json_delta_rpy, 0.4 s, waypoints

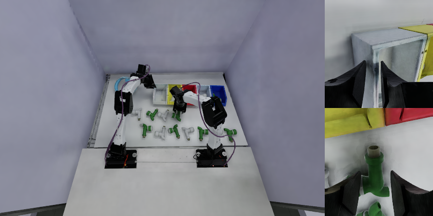R 329 -108 36, 26 -8 -96, -22 -98 2, 45. L 551 95 79, 45 -49 -74, -3 -84 54, 22. Camera -197 32 965, 52 -1 -86, -1 -100 0

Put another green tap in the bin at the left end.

{"right": {"position": {"x": 3.4, "y": 0.5, "z": -28.4}, "rotation": {"roll": 0.6, "pitch": -0.4, "yaw": 1.0}, "grip": 0.44}, "left": {"position": {"x": -0.1, "y": -0.1, "z": 0.0}, "rotation": {"roll": -0.1, "pitch": 0.0, "yaw": -0.1}, "grip": 0.03}}
